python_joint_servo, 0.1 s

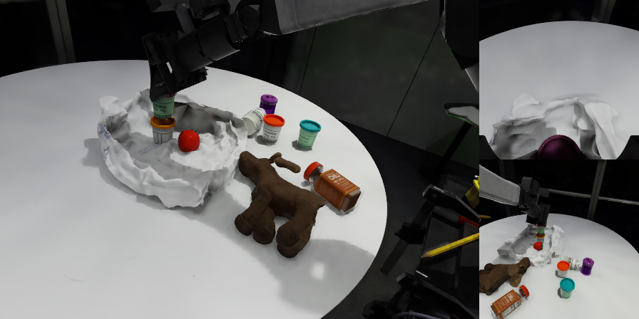R joints 11 139 114 -10 1 1, 632 122 117, 82 14 -56, 17 -99 0, 47. Camera 201 482 360, 45 -69 -56, -78 -61 14
arm.servo_j([0.195, 2.420, 1.996, -0.170, 0.017, 0.014])
arm.gripper.move(0.047)

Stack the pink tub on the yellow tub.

arm.servo_j([0.198, 2.447, 2.029, -0.181, 0.020, 0.016])
arm.gripper.move(0.004)
